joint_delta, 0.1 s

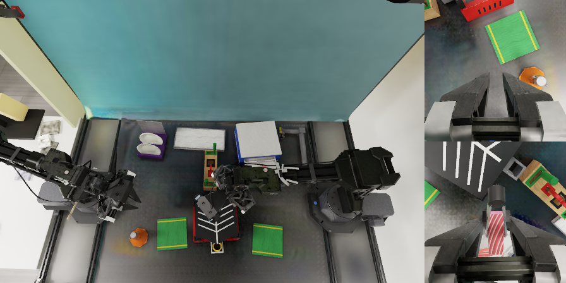R joints 4 10 -3 -4 81 -37, -9 -48 202, 6 5 -100, 75 66 8, 28. L joints -16 -51 53 1 53 -1, -59 251 213, -15 -55 -82, -97 26 0, 14. Camera -232 8 1034, 44 1 -90, 4 -100 1

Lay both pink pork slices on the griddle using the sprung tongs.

R549553433495533403472 L500500500500500500501
